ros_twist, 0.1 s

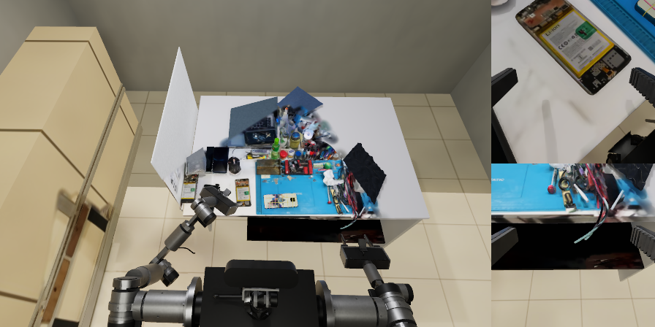R 318 -408 132, 80 -2 -61, -1 -100 3, 92. L 519 118 67, 48 -39 -79, -61 -79 2, 91. Camera -92 19 1346, 53 3 -84, 3 -100 -1

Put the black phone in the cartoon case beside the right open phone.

right_twist: {linear: {x: 0.000, y: 0.000, z: 0.000}, angular: {x: 0.00, y: 0.00, z: 0.00}}
right_gripper: {position: 0.092}
left_twist: {linear: {x: -0.003, y: 0.054, z: 0.005}, angular: {x: 0.02, y: 0.00, z: 0.23}}
left_gripper: {position: 0.092}
